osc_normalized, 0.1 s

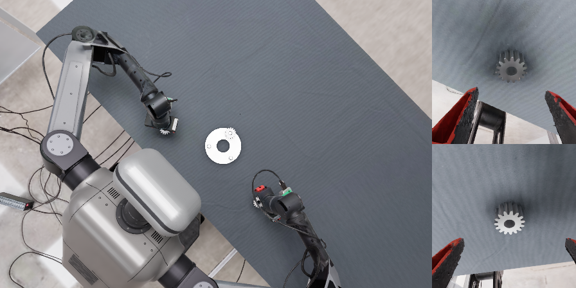R 274 -276 75, -20 5 -98, -29 -96 1, 99. L 210 170 72, -18 -11 -98, 55 -83 -1, 69. Camera 267 -36 1303, 3 3 -100, 71 -70 1

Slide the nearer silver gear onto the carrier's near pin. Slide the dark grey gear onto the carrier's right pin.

[0.001, 0.002, -0.005, 0.004, 0.004, 0.009, -0.99, 0.022, 0.008, -0.128, 0.001, -0.011, -0.001, -0.41]
